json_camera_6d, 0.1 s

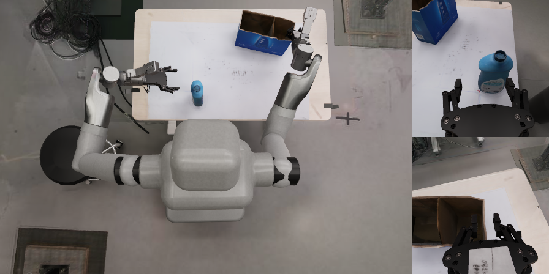R 383 -456 1189, 15 -69 71, 98 19 -2, 25. L -128 -237 1154, 90 -7 44, 14 98 -13, 70. Camera 1323, 1 -13 -99
{"right": {"position": [0.383, -0.456, 1.189], "rotation": [0.121, -0.700, -0.703, 0.981, 0.192, -0.023], "gripper": 0.025}, "left": {"position": [-0.128, -0.237, 1.154], "rotation": [0.420, -0.176, -0.890, 0.138, 0.982, -0.129], "gripper": 0.070}}

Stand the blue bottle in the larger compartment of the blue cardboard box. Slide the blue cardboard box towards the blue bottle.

{"right": {"position": [0.383, -0.456, 1.189], "rotation": [0.121, -0.700, -0.704, 0.981, 0.192, -0.022], "gripper": 0.025}, "left": {"position": [-0.112, -0.231, 1.152], "rotation": [0.417, -0.129, -0.900, 0.036, 0.991, -0.125], "gripper": 0.070}}
